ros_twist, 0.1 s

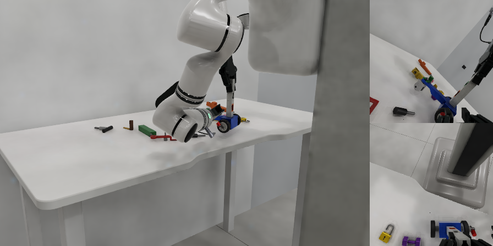R 238 -43 156, -20 -6 -98, -30 95 0, 18. L 209 60 86, 49 -86 -16, -60 -46 65, 23. Camera -465 763 318, 73 -63 -26, -65 -76 0

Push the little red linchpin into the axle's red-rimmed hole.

right_twist: {linear: {x: 0.001, y: 0.002, z: -0.029}, angular: {x: 0.00, y: 0.00, z: 0.00}}
right_gripper: {position: 0.000}
left_twist: {linear: {x: 0.000, y: 0.000, z: 0.000}, angular: {x: 0.00, y: 0.00, z: 0.00}}
left_gripper: {position: 0.024}
